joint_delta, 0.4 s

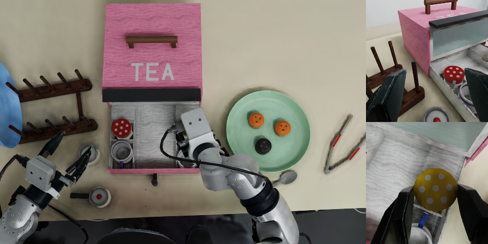R joints -40 -33 18 -20 93 69 -60, 322 -57 72, 67 28 -69, 39 -92 1, 41. L joints 27 68 3 -36 -54 -10 -1, 265 169 130, 87 -46 -18, -47 -88 -1, 58. Camera 93 -53 930, 27 1 -96, 4 -100 0

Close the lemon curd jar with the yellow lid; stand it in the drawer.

R520501515499429482561459 L500500500500500500500499
